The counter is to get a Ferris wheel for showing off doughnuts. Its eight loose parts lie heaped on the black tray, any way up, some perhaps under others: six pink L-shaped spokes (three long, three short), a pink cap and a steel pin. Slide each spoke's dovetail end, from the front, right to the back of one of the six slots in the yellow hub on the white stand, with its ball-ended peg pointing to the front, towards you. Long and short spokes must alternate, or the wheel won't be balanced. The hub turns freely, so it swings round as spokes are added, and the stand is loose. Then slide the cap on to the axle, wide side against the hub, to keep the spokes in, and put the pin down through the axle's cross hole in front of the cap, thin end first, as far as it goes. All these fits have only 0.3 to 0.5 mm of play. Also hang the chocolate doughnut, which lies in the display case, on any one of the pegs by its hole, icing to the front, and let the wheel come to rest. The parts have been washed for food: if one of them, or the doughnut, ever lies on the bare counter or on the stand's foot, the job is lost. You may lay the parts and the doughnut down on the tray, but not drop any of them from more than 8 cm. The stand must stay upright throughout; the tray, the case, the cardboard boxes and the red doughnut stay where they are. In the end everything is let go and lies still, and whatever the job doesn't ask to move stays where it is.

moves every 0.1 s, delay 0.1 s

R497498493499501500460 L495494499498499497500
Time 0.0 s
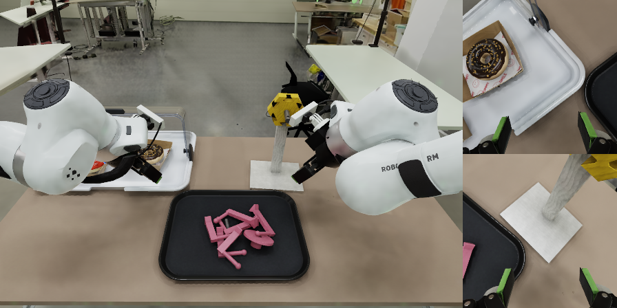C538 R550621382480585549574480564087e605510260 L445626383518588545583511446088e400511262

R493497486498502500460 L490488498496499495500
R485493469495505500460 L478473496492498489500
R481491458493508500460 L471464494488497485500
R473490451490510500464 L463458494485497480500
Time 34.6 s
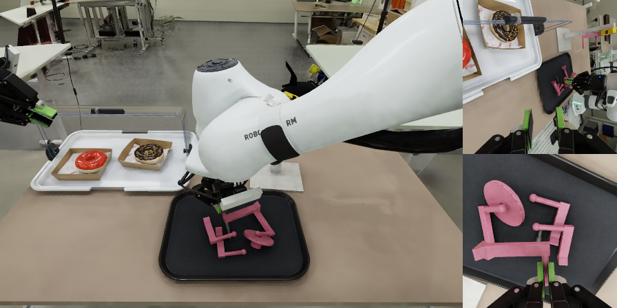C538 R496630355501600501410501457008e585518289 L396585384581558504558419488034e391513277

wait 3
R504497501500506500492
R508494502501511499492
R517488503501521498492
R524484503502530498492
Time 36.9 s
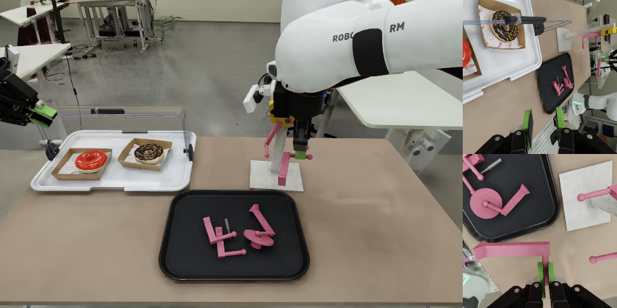C538 R543598369513599503533492594008e598511267 L396585384581558504558419488034e391513277

R525482513503537500492
R525482514504537500492
R524482514504537499492
R524483514504537499492
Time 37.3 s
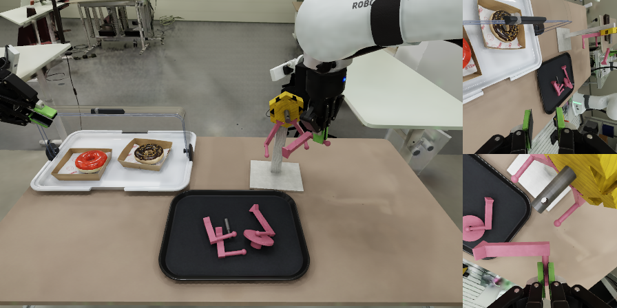C538 R554590375514599501578488561008e598511268 L396585384581558504558419488034e391513277

R524484516503535500492
R523484516503533500492
R516489519502523500492
R509492521501514500492
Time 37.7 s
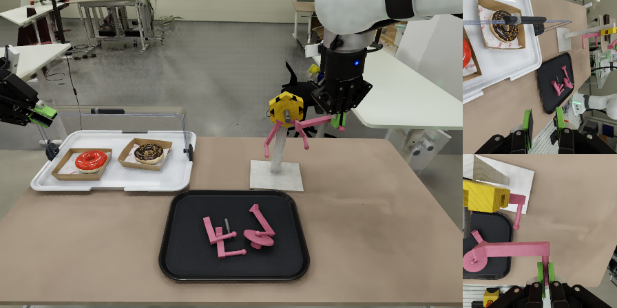C538 R563584382515599499598486516008e599511272 L396585384581558504558419488034e391513277

R504497518500507500492
R503498514
R501499506
hold
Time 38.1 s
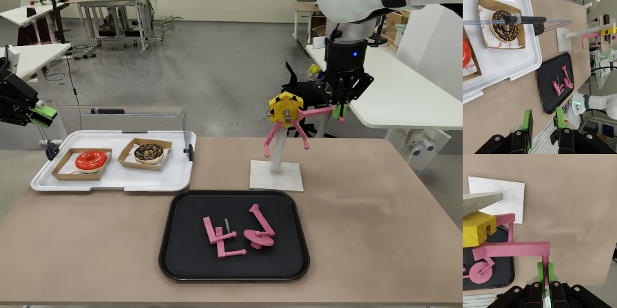C538 R565583389514599498599486507008e599512278 L396585384581558504558419488034e391513277

hold
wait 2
R501499502501499499492
R502498504501499498492
R501499506
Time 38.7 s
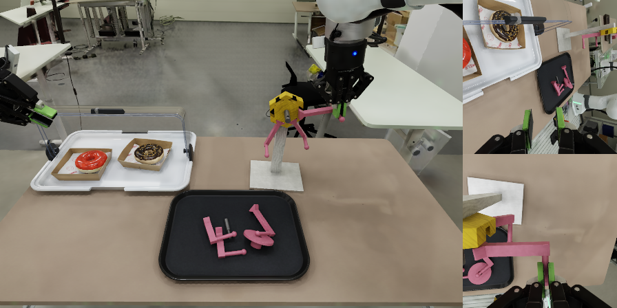C538 R566583389515599499599485508008e599512279 L396585384581558504558419488034e391513277

R500500506
R501501505
R503499503
R502499501500501500492
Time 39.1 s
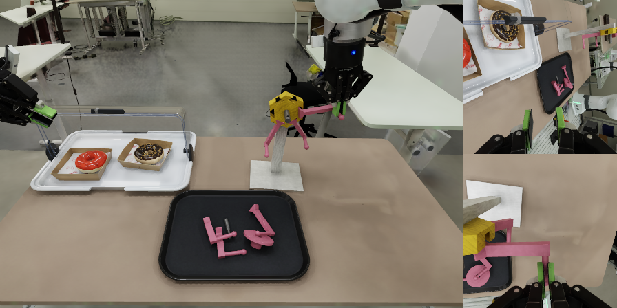C538 R566583391516599499598484508008e599513280 L396585384581558504558419488034e391513277

R501499500500502500492
R499500498500504500492
R499500498501506500492
R498500497501506500492
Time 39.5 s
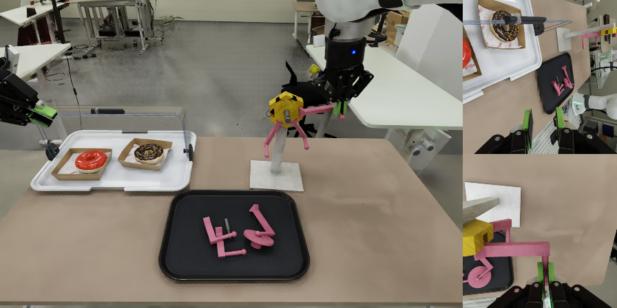C538 R566583391516599498599484504008e599513280 L396585384581558504558419488034e391513277

R498500497501506500492
R498501498501506500492
R498501499501506500492
R499501499501504500492
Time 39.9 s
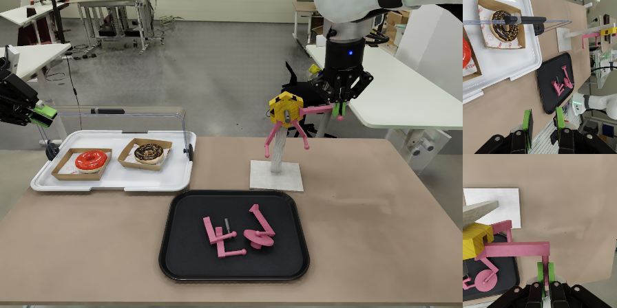C538 R565583390516599498599484495008e599513279 L396585384581558504558419488034e391513277

hold
hold
hold
hold
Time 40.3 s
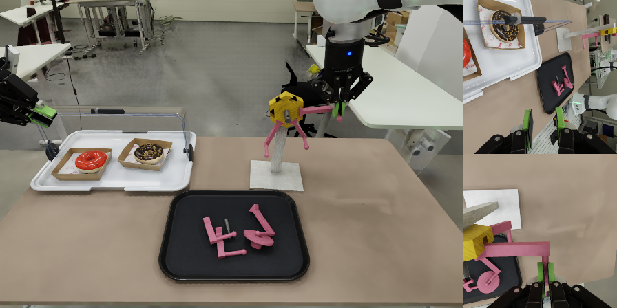C538 R565583389516599499598484492008e599513279 L396585384581558504558419488034e391513277

R500500503
R500500506
R500500507
R500500506
R500500505
R500500504
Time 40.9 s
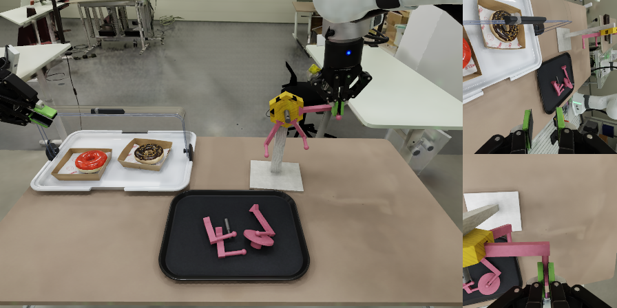C538 R565583391516599499598484492008e599513281 L396585384581558504558419488034e391513277

R500500503
hold
hold
hold
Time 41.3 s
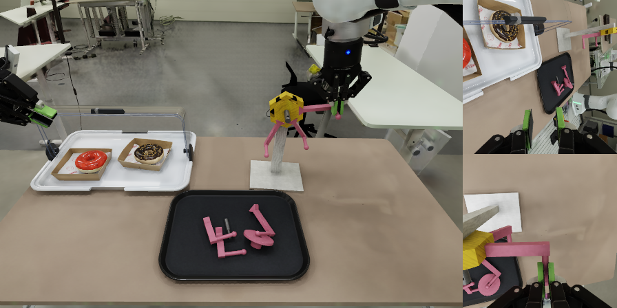C538 R565583392516599499598484492008e599513281 L396585384581558504558419488034e391513277

hold
hold
hold
R500500500500500501531
R500500500500500501531
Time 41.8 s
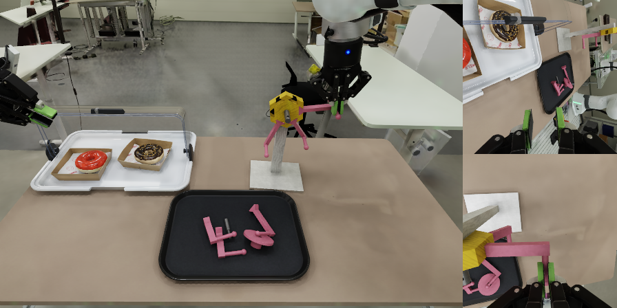C538 R565583392516599499598484492008e599513282 L396585384581558504558419488034e391513277

R500500500500500501530
R500500499500500500521
R500500499500500500513
hold
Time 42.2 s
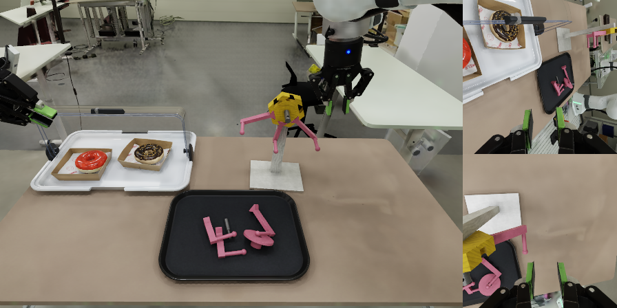C538 R565583392516599499598484492036e599513282 L396585384581558504558419488034e391513277

hold
hold
hold
hold
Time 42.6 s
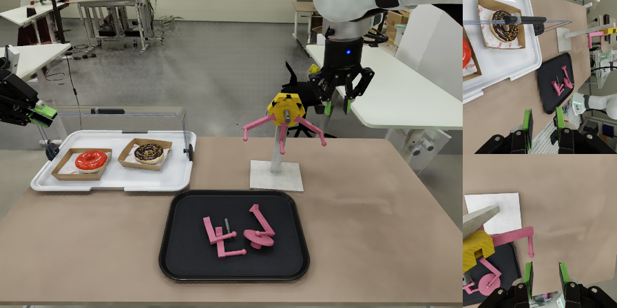C538 R565583392516599499598484492039e599513281 L396585384581558504558419488034e391513277

hold
hold
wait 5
R499495500
R498489500
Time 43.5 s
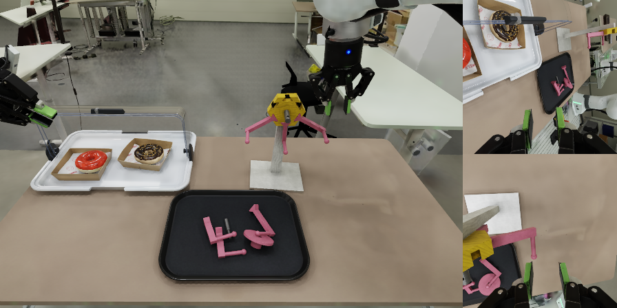C538 R565583392516599499598484492039e599513281 L396585384581558504558419488034e391513277

R491484493500495500500
R485484485499489500500
R474498469500478500479
R469513457500470499479
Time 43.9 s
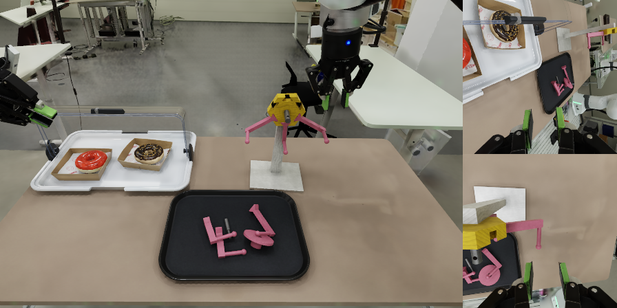C538 R561577388515599500599485505037e598512277 L396585384581558504558419488034e391513277

R463527449501466499482
R462529448500463500491
R463529449500462500500
R463528449500463500500
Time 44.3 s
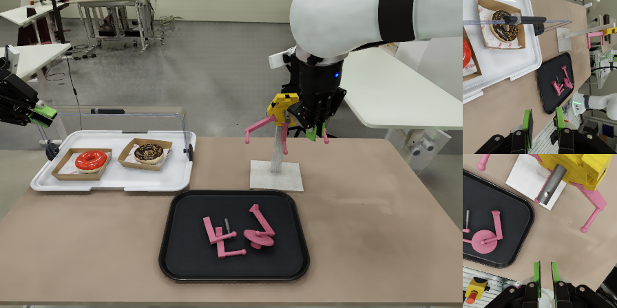C538 R545587367514599508583484554017e599511261 L396585384581558504558419488034e391513277

R460529451501463499500
R459531455500463500500
R454536468500462500500
R450539477500462500500
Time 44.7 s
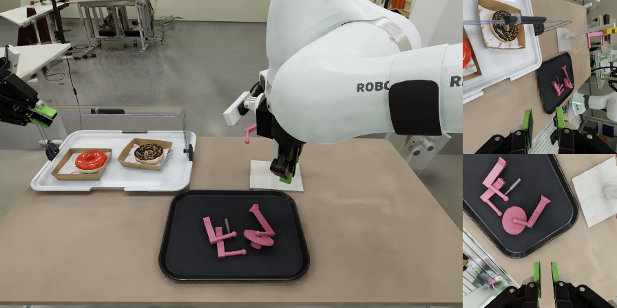C538 R526601345508599515534483592017e601511253 L396585384581558504558419488034e391513277

R446543488501462499500
R444545491501462499500
R452542495501468499500
R460539497500474499500
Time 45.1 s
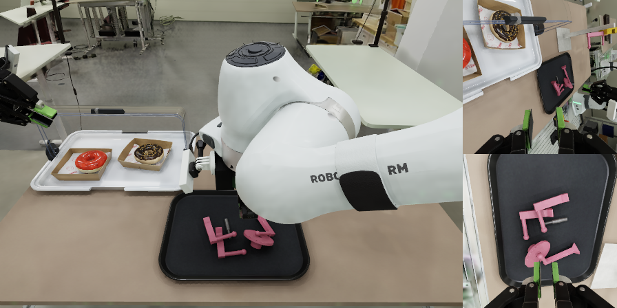C538 R506617341501598518487482598017e597511261 L396585384581558504558419488034e391513277

R476528501501484499500
R487520502500493500500
R497507502
R498501501
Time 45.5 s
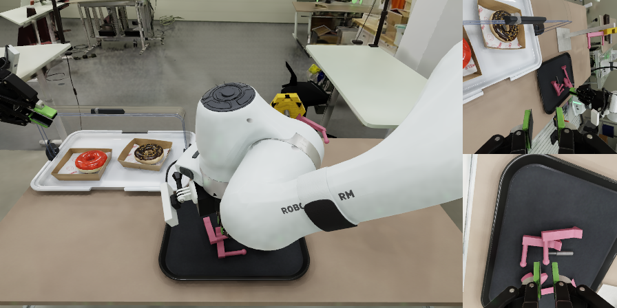C538 R498628340498598518468482593017e591513271 L396585384581558504558419488034e391513277

hold
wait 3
R499506502
R499512503
R499522506
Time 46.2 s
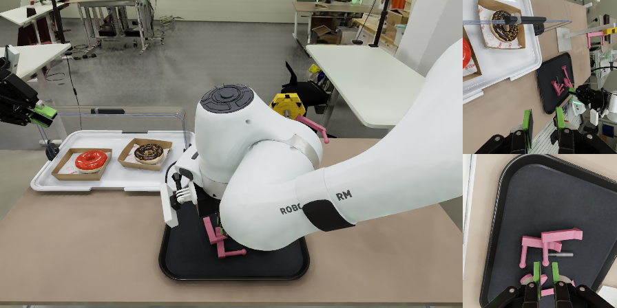C538 R498629341498598518467483593017e590513273 L396585384581558504558419488034e391513277

R499527507501500500500
R499526506
R499521505
R500511503
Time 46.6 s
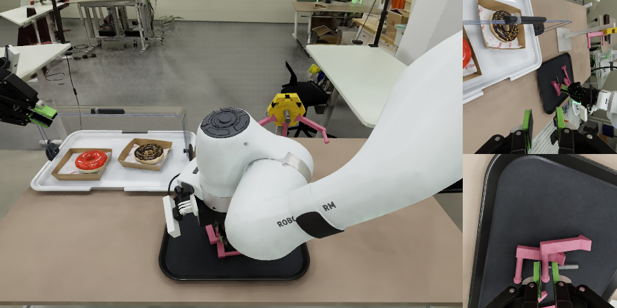C538 R497639343498598518467482593017e587515279 L396585384581558504558419488034e391513277

R500506502
R499502500
hold
R499501500501500500482
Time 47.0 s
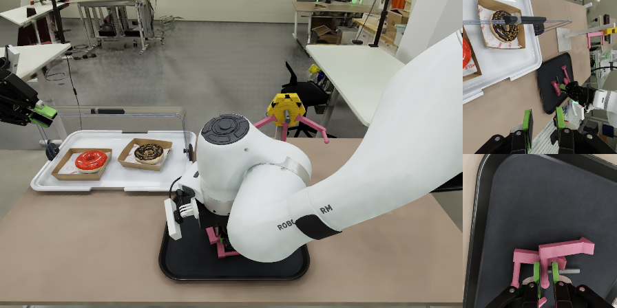C538 R497642344498598518467482593017e586515281 L396585384581558504558419488034e391513277

R500500500501500500482
R500500500500500500485
R500500500500500500492
R500500500500500500492
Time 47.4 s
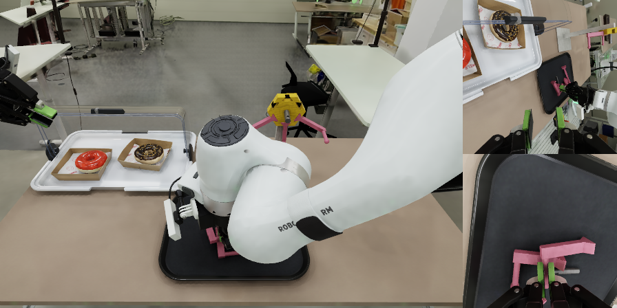C538 R497642344498598519467482593008e586515281 L396585384581558504558419488034e391513277

R500500500500500500492
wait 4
R500496500
R500492500
R500478500
R501467499
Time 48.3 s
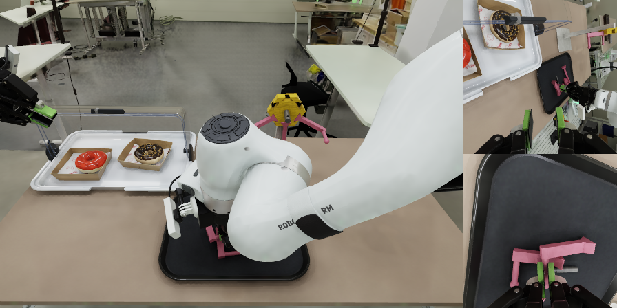C538 R497640344498598519467481593008e587515280 L396585384581558504558419488034e391513277

R501467498
R501475498
R500490499
R500496500
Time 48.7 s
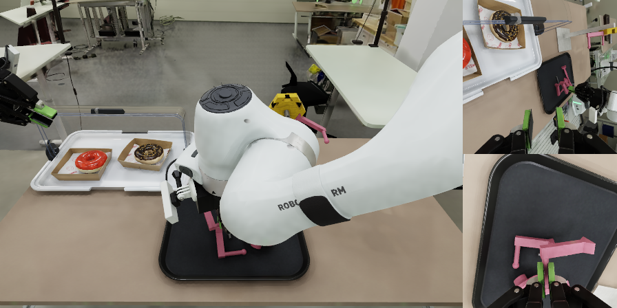C538 R497628344498598519467481593008e590513274 L396585384581558504558419488034e391513277

hold
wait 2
R501495504499506501492
R503491507499511502492
R506480515498522504492
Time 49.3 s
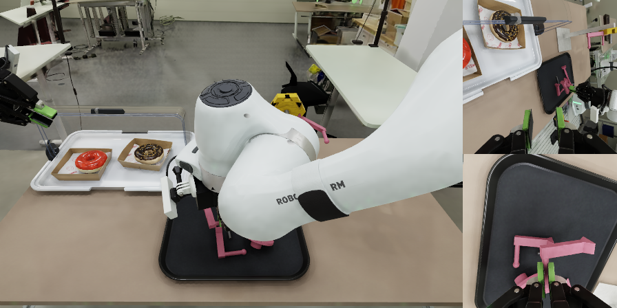C538 R498626345498598518475482595008e590513274 L396585384581558504558419488034e391513277

R508474519496531505492
R510469524495535506492
R509469524495536506492
R509469524495537506492
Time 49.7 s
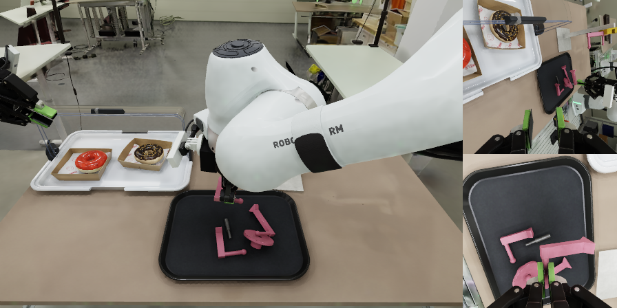C538 R501615355497599513526488596008e592513274 L396585384581558504558419488034e391513277

R509467523494537506492
R510467525493537506492
R510468526493537505492
R509467526493537505492
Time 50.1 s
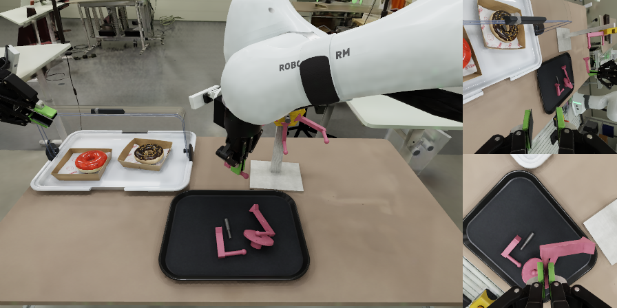C538 R505603364494600508569499572008e593513275 L396585384581558504558419488034e391513277

R508466526492537505492
R509466526492537505492
R509466527491537504492
R509467528492535504492
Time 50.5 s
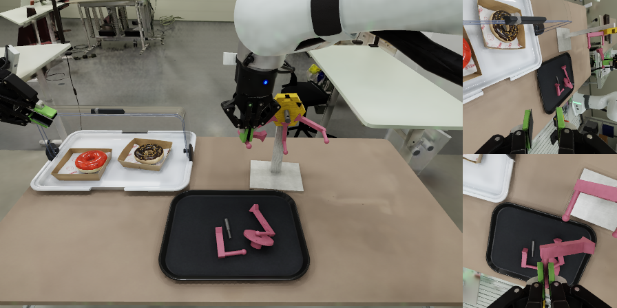C538 R510587377488599501598512517008e593514282 L396585384581558504558419488034e391513277

R509468528492533504492
R507477528494523503492
R504485527495514502492
R501494521497507501492
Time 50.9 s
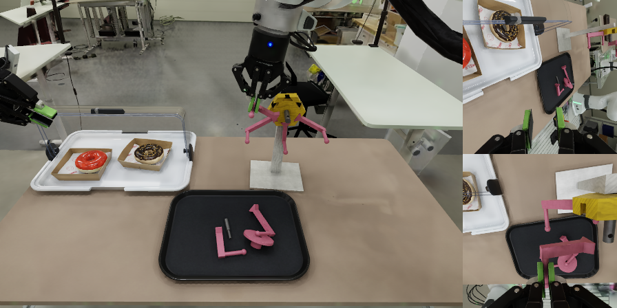C538 R513577388483598497597516480008e592516289 L396585384581558504558419488034e391513277

R501498515
R500499505
hold
hold
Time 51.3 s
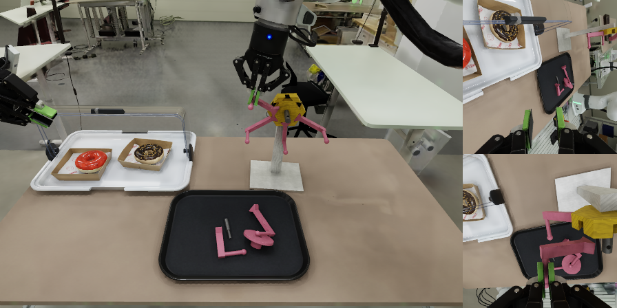C538 R513577392482598496596517478008e591518294 L396585384581558504558419488034e391513277

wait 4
R500500504
R501500507
R501500509
R501500508500500501492
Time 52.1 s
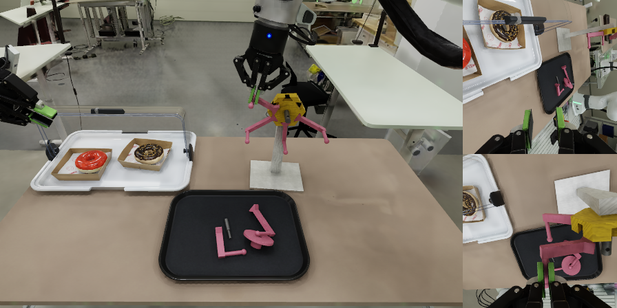C538 R514577393483598496596516478008e591519295 L396585384581558504558419488034e391513277

R500499506
R500500504
R498500503
R497499502
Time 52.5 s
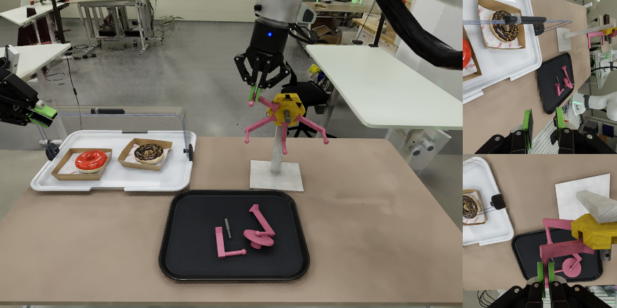C538 R514577396482598496596517478008e591520297 L396585384581558504558419488034e391513277

R498499500502497500492
R500500499503495500492
R501501498503494500492
R501500498503494500492
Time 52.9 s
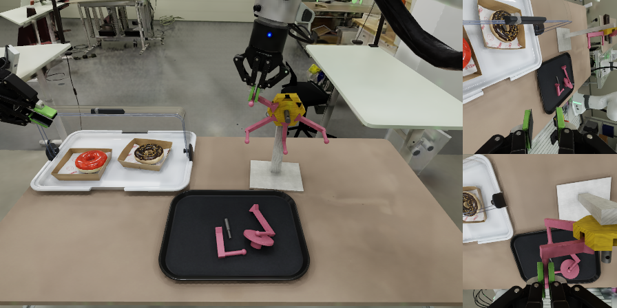C538 R514577395483598498597517484008e591519296 L396585384581558504558419488034e391513277

R501501499504494500492
R502501500504493500492
R501501501503496501492
hold
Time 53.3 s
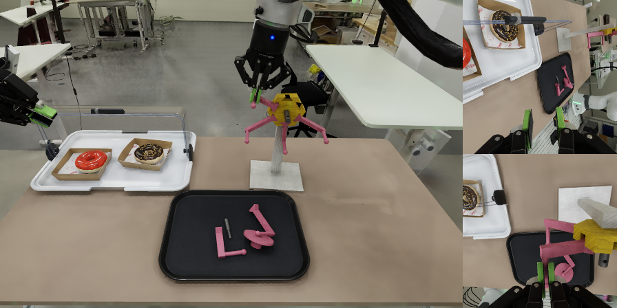C538 R514577395483599500598517492008e591518294 L396585384581558504558419488034e391513277

hold
hold
hold
hold
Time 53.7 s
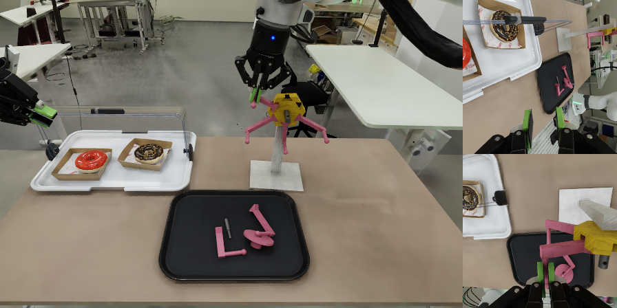C538 R514577395483598501598517493008e591518294 L396585384581558504558419488034e391513277

hold
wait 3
R500500503
R500500506500500499492
R500500506
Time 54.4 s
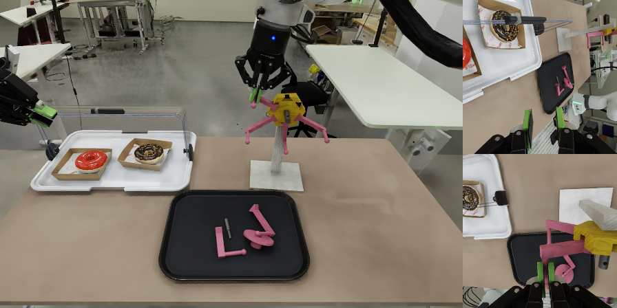C538 R514577395482598501598518493008e591518294 L396585384581558504558419488034e391513277

R500501505
R500501505
R500501504
R500500503
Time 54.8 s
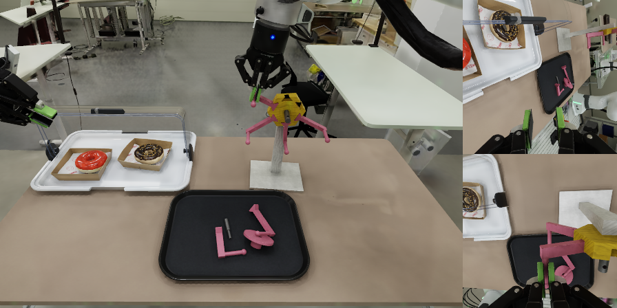C538 R514577397483599501598517493008e591519295 L396585384581558504558419488034e391513277

R500500503
R500500503
hold
hold
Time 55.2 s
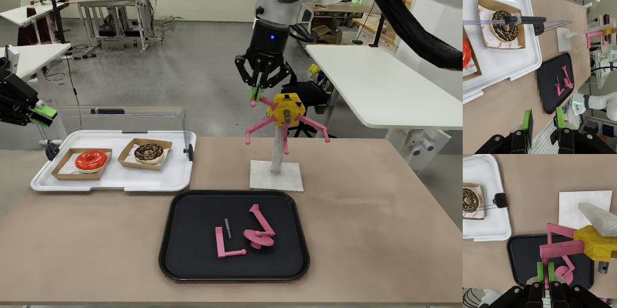C538 R514577397483599501598517493008e591519296 L396585384581558504558419488034e391513277

hold
hold
hold
hold
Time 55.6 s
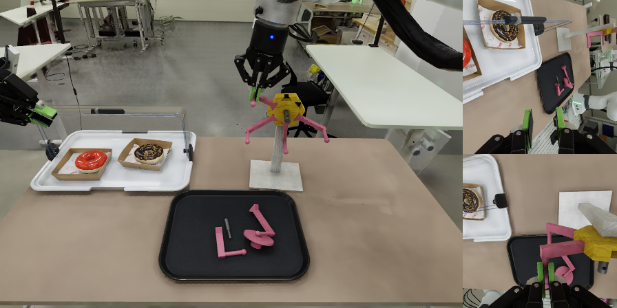C538 R514577397483599501598517493008e591519296 L396585384581558504558419488034e391513277

hold
R501500500500500499531
R501500500500500499531
R501500500500500499530
R499500497500500500521
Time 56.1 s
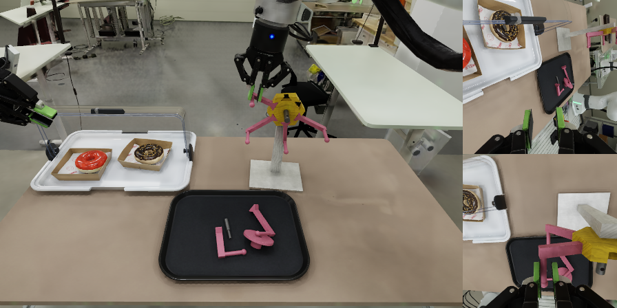C538 R515577398484599501598516493026e591520296 L396585384581558504558419488034e391513277

R499500498500500500513
R500500498500500500505
hold
hold
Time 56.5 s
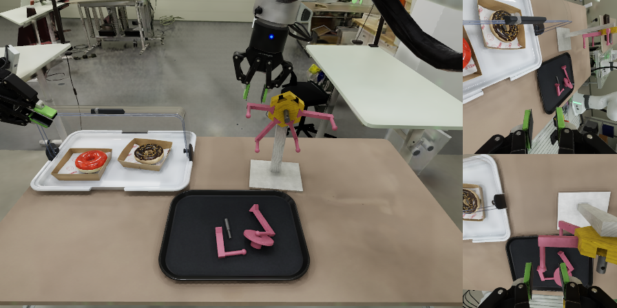C538 R514577398484599501598516493039e591520296 L396585384581558504558419488034e391513277

hold
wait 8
R500495500
R501490500
R503481493501496498500
